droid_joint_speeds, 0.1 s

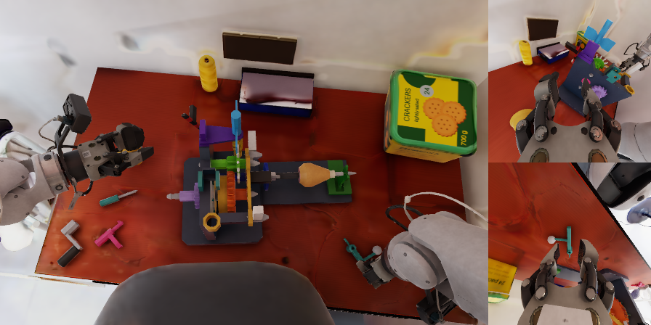R joints 87 -61 -97 -138 -144 2 -35, 244 -297 60, -1 1 -100, -58 82 2, 37. L joints -59 -51 91 -106 -15 -41 43, 462 170 204, 45 -87 -20, -80 -49 34, 39. Camera 167 -24 852, 37 0 -93, 0 -100 0

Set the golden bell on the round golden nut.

[0.00, 0.00, 0.00, 0.00, 0.00, 0.00, 0.00, 0.70, -0.11, -0.04, 0.23, -0.17, -0.49, 0.09, -0.25, 0.67]
